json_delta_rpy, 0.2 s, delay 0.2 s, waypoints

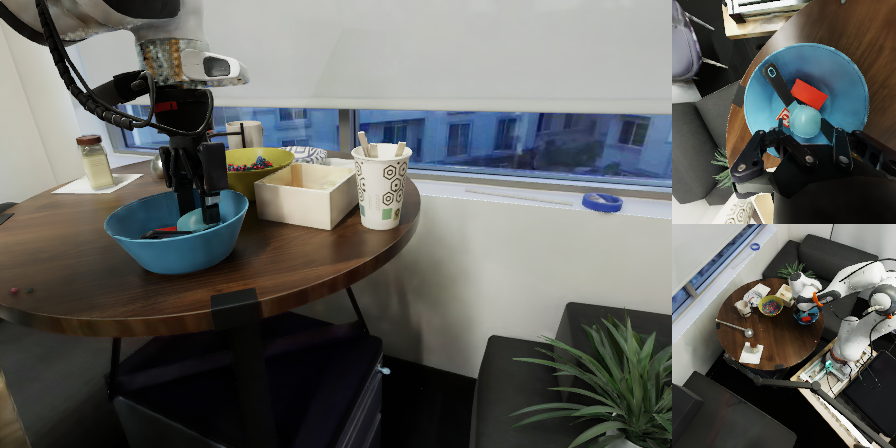R 367 -14 47, -13 -17 -98, 0 99 -17, 68. Camera 152 -488 253, 65 63 -42, 69 -73 -3

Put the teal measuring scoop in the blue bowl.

{"arm": {"position": {"x": 7.3, "y": 3.6, "z": 76.9}, "rotation": {"roll": 0.4, "pitch": 0.1, "yaw": 0.6}, "grip": 1.00}}
